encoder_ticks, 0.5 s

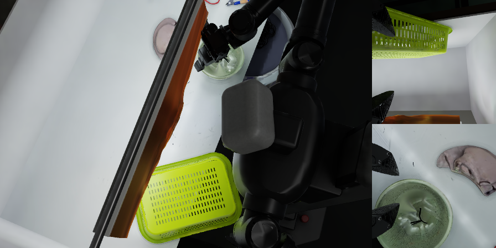R joints 80 -89 -50 -145 -148 -13 -70, 258 -305 115, 8 -6 -100, -68 -73 -1, 51. L joints 78 25 -14 -106 102 -22 -72, 40 244 120, 99 -14 1, -2 -10 100, 92. Camera 165 279 1669, 7 -22 -97, -96 -29 0
2956,1030,1482,401,358,1897,1257,51,2940,2330,1887,840,3205,1801,1233,92

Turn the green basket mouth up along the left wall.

2956,1030,1482,401,358,1897,1257,51,2780,2308,1856,1050,3283,1968,1099,92
